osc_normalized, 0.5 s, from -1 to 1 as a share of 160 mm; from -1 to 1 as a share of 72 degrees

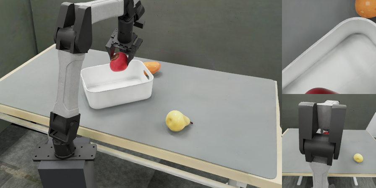R 357 -162 147, 40 10 -91, -31 -92 -23, 66. Camera -660 -248 666, 83 0 -56, 0 -100 -1

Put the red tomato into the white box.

[0.038, 0.058, -0.405, -0.027, 0.019, 0.127, 0.31]
